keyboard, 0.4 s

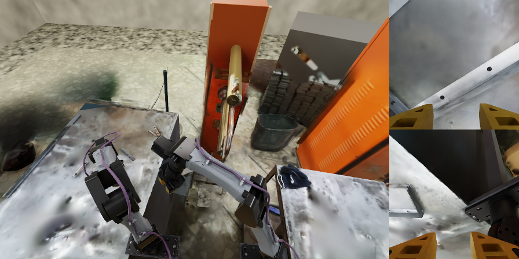R -98 670 281, -33 93 -14, 65 12 -75, 23. L -345 787 359, -11 99 -1, -18 -1 98, 30. Camera 852, 1 76 65, 100 -2 0

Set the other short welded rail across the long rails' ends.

L> a6 f1 w52 e16 j2
